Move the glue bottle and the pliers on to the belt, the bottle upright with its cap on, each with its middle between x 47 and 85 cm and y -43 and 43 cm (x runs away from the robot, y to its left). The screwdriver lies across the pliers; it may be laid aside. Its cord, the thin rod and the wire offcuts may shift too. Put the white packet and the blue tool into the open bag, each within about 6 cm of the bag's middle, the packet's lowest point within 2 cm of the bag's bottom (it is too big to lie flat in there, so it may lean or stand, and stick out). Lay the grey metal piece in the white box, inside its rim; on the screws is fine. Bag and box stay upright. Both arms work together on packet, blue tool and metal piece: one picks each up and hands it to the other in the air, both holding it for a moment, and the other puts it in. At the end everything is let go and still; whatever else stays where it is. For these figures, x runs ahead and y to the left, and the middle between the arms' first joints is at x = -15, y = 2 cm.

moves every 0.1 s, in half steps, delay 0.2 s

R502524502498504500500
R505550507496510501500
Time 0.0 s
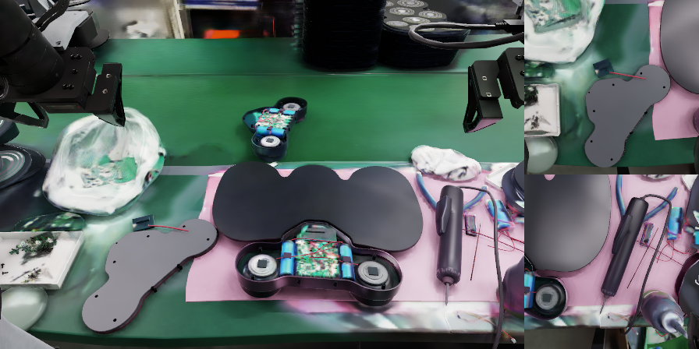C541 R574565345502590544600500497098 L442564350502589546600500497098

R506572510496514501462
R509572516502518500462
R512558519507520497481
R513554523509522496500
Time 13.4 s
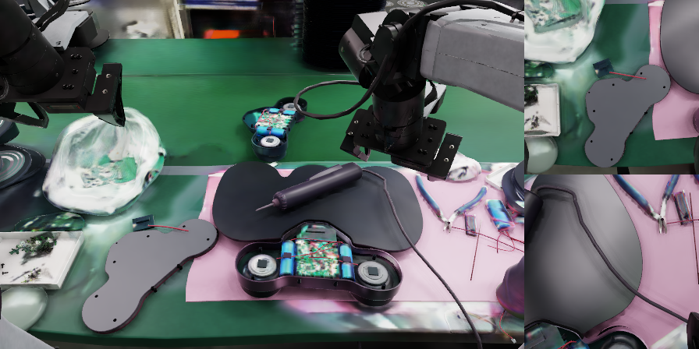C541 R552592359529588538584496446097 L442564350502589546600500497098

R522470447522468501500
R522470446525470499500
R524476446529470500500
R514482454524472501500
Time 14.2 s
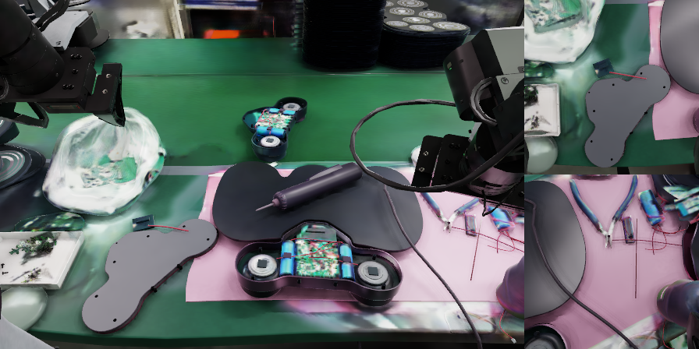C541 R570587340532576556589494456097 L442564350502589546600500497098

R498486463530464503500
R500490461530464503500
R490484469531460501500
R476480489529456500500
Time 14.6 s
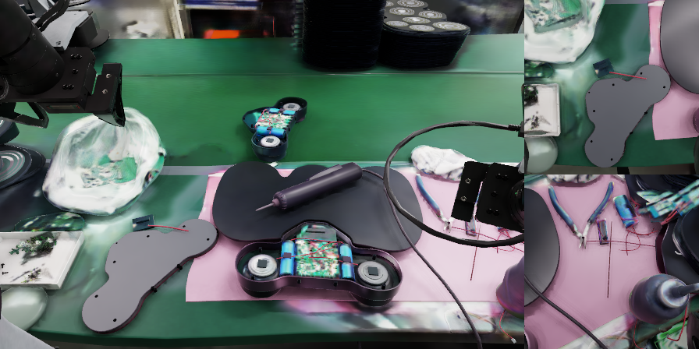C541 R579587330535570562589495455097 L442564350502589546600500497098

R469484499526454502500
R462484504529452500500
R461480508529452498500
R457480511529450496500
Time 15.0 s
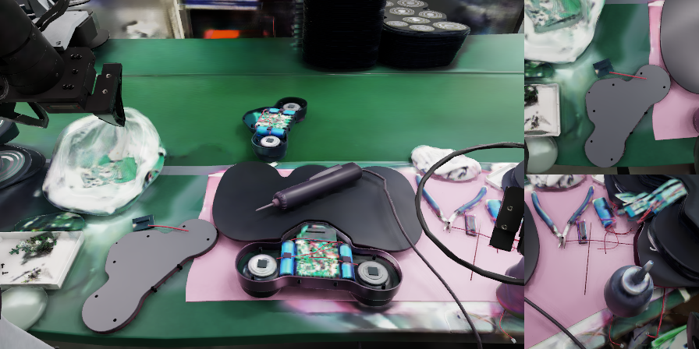C541 R586587321537566566588497453097 L442564350502589546600500497098

R456480513529450496500
R456484513529450496500
R454488514530448494500
R453494518530446494500
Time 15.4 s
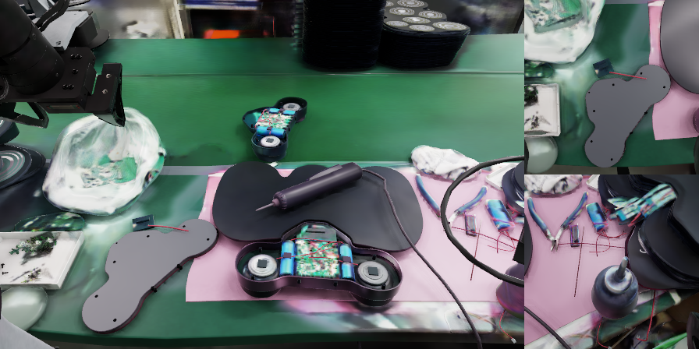C541 R590587318537562570589498454097 L442564350502589546600500497098

R455500519530446494500
R469520522534442495500
R478534524538438494500
R482542533541436493500
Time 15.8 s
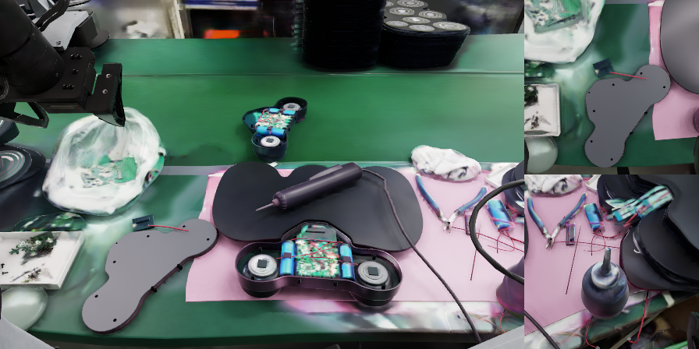C541 R593590314533559573591499459097 L442564350502589546600500497098

R483528541544440485500
R484508544546448477500
R495490540545460471500
R502482535543468471500
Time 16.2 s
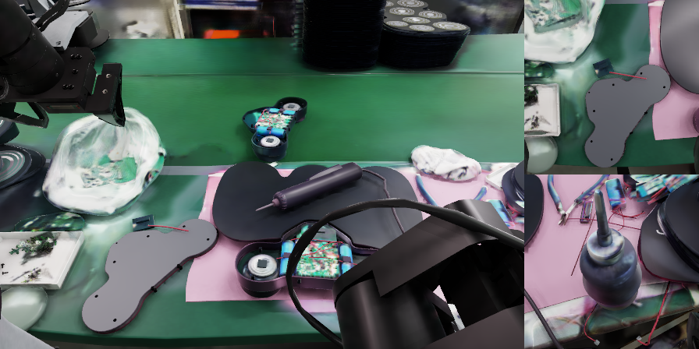C541 R595605313513558580597510477097 L442564350502589546600500497098

R501478533541474474500
R499474531540478478500
R495468530539482480500
R494466529538484484500
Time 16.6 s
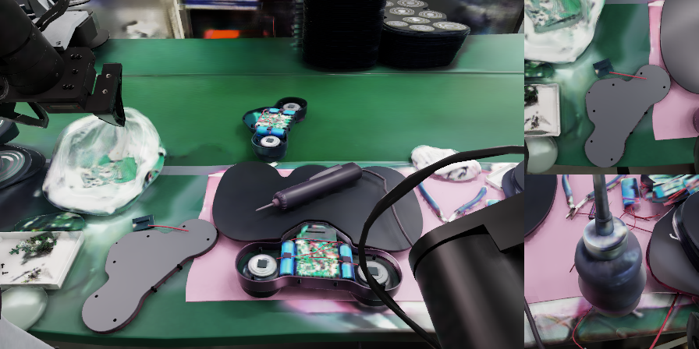C541 R597611315505554584599508489097 L442564350502589546600500497098

R492466529538486486500
R492468527538488488500
R492468527537488490500
R492466527537490490500
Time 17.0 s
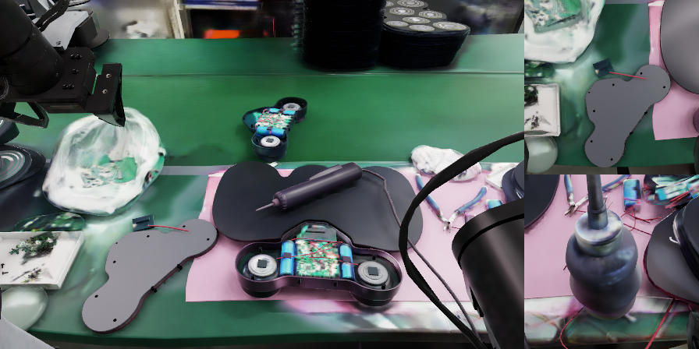C541 R599613315502552585600505494097 L442564350502589546600500497098

R490460526535492491500
R488454526535494489500
R486452526535494491500
R486452526534494493500
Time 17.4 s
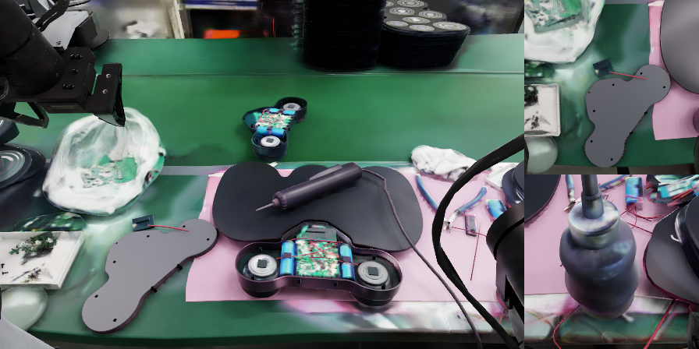C541 R600615315500551586600504497097 L442564350502589546600500497098

R484452525534496493500
R486454526533496497500
R489456522529498496500
R494460519525498497500
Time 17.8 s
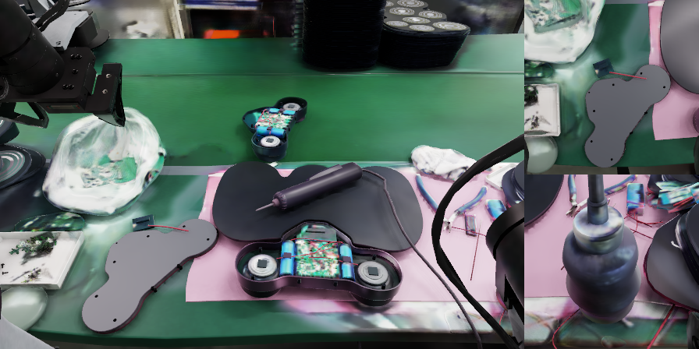C541 R599614316500549587600502498097 L442564350502589546600500497098

R495466515521498498500
R495476511516498502500
R496482507514500503500
R497488505509500504500
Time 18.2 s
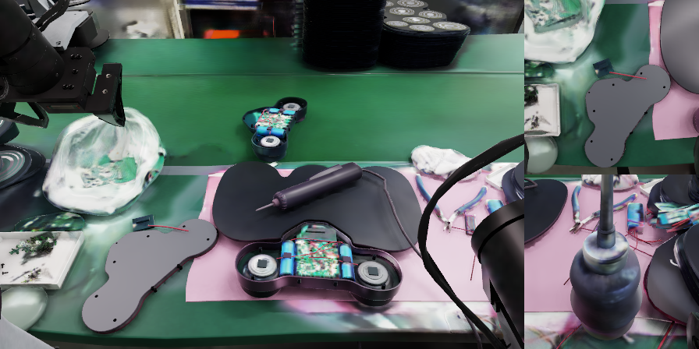C541 R599611317501542591600500499097 L442564350502589546600500497098

R497494503
hold
hold
R498504500
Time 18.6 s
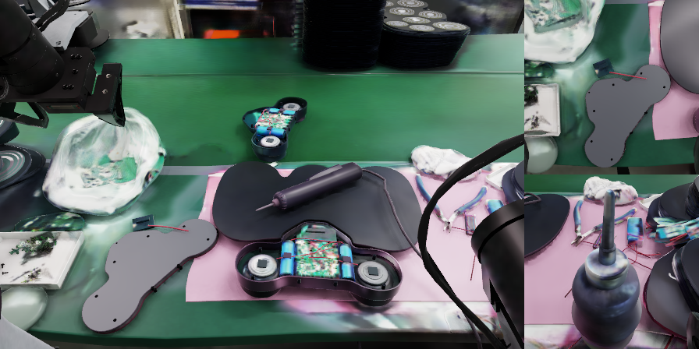C541 R599609318501537593600499499097 L442564350502589546600500497098

R498504500
R498504500
R498504500
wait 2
R500522510
R501542523
R505558532
R523558534498502489500
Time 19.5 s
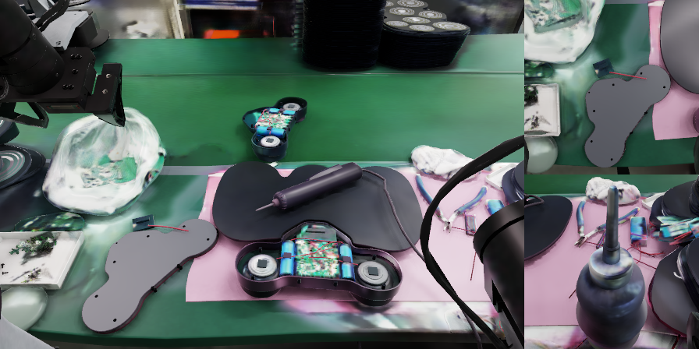C541 R597611319499537593600504500097 L442564350502589546600500497098

R539548537498506483500
R544540541498508479500
R550526544499508477500
R547516545498510479500
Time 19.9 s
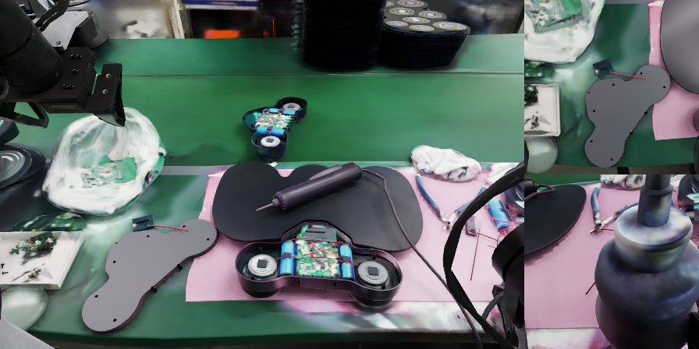C541 R593621324493537593599511503097 L442564350502589546600500497098

R542504534500510484500
R538496521500510484500
R537490510502510484500
R534490505500508482500
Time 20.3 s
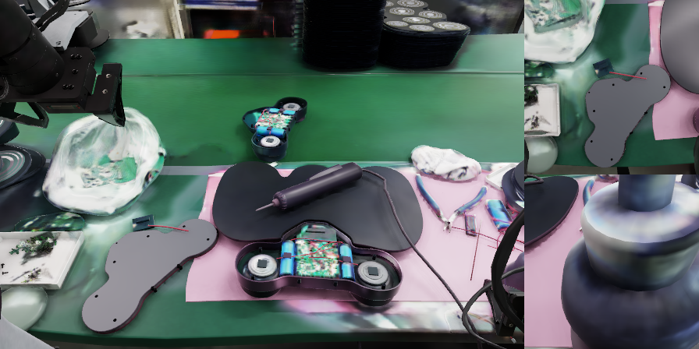C541 R594625330494538592600509503097 L442564350502589546600500497098

R530492505500506482500
R528492504500506484500
R524492503500504484460
R520492504501504486460
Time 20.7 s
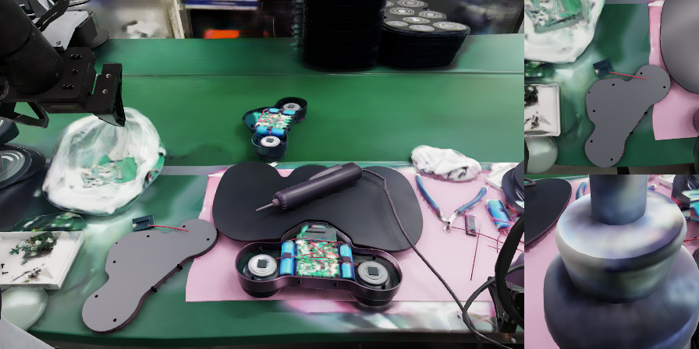C541 R596625330496538592600508500097 L442564350502589546600500497098

R514492503502502490464
R507494504502500492482
R508494502502500492483
R506494501501500494484
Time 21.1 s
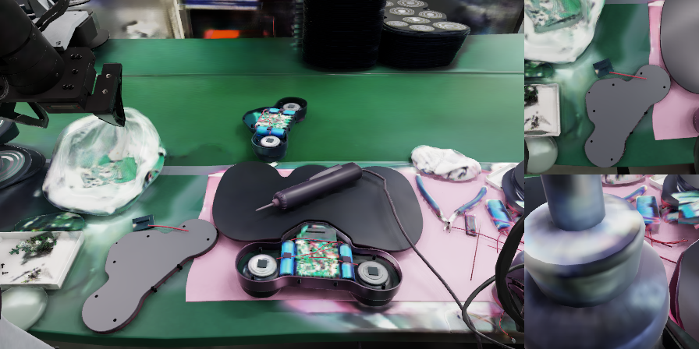C541 R598625331500539592600505498059 L442564350502589546600500497098

R506494501501498494484
R506470501501498494490
R506448501
R494416517
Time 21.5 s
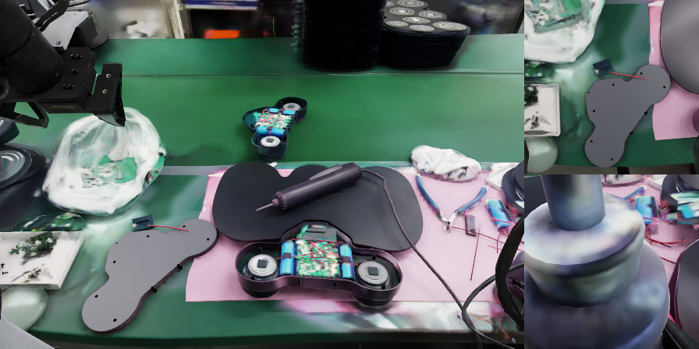C541 R598625331500539592600504498058 L442564350502589546600500497098

R480396535500496500490
R462414553496494509490
R456440560492498517490
R469472546489504522490
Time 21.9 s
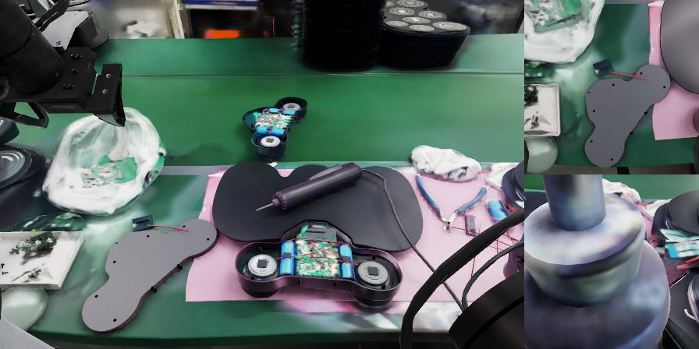C541 R597612335502537593600492501058 L442564350502589546600500497098

R477474546488508518490
R484460554492510510490
R488450555495508505490
R487444561498508502490
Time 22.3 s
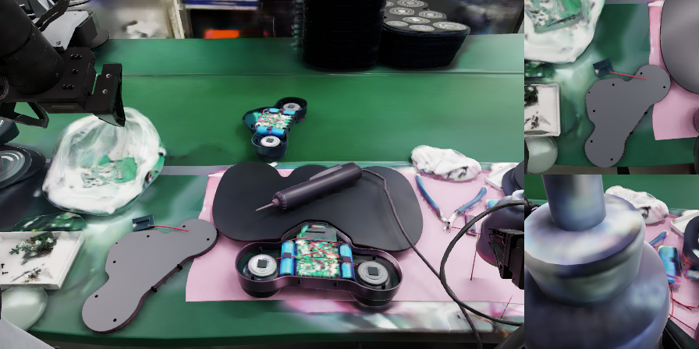C541 R589609343496542590600498506058 L442564350502589546600500497098

R488444565496510501490
R484444570496508501490
R484444572496508501490
R486444571496510499490
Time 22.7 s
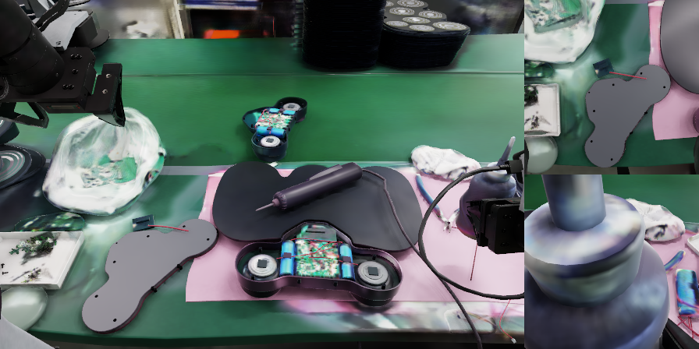C541 R583603353493545589600498508058 L442564350502589546600500497098

R484444574494508499490
R493452558496510499490
R493452558498510500490
R489452561496510499490
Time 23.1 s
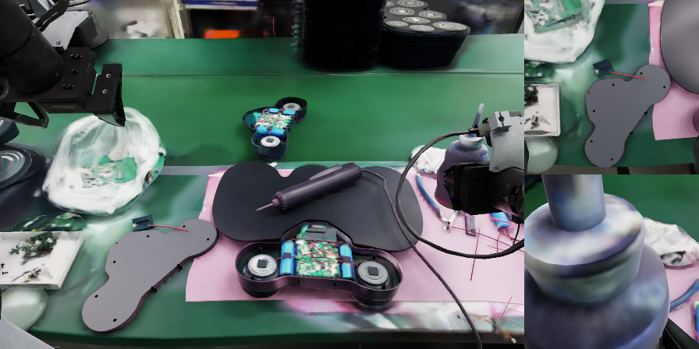C541 R577598364492548587599497511058 L442564350502589546600500497098

R478446573496506499490
R487448561
R487452561500508498490
R483462566498508500490
